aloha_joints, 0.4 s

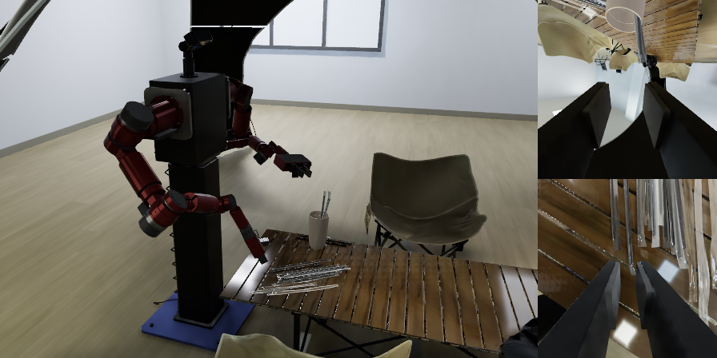R joints 141 -70 -14 89 27 -50 -120, 377 -181 69, 34 27 -90, 58 -82 -2, 14. L joints -71 -66 134 -119 33 14 133, 425 218 286, 75 -63 -21, 61 78 -16, 31. Camera 952 -1674 976, -32 88 -34, 94 34 0
[-1.238, -1.152, 2.334, -2.084, 0.584, 0.247, 2.327, 0.39, 2.464, -1.223, -0.240, 1.558, 0.477, -0.876, -2.094, 0.18]

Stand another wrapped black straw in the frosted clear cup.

[-1.238, -1.152, 2.334, -2.084, 0.584, 0.247, 2.327, 0.38, 2.459, -1.228, -0.262, 1.525, 0.475, -0.850, -2.109, 0.19]
